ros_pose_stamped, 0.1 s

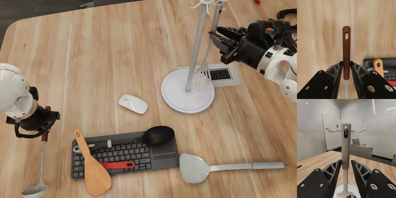R 581 -237 335, 83 54 -14, 54 -84 1, 28. L 486 298 82, 7 -5 -100, -5 -100 4, 18. Camera 95 16 800, 54 -8 -84, -14 -99 0
right_pose: {position: {x: 0.5806, y: -0.2367, z: 0.3346}, orientation: {x: -0.724, y: -0.216, z: -0.629, w: 0.183}}
right_gripper: {position: 0.0280}
left_pose: {position: {x: 0.4865, y: 0.2984, z: 0.0818}, orientation: {x: 0.999, y: -0.025, z: 0.036, w: 0.022}}
left_gripper: {position: 0.0177}

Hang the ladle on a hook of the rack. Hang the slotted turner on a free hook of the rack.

right_pose: {position: {x: 0.5805, y: -0.2365, z: 0.3348}, orientation: {x: -0.724, y: -0.217, z: -0.629, w: 0.182}}
right_gripper: {position: 0.0339}
left_pose: {position: {x: 0.4901, y: 0.2801, z: 0.0925}, orientation: {x: 0.997, y: -0.045, z: 0.056, w: 0.039}}
left_gripper: {position: 0.0000}
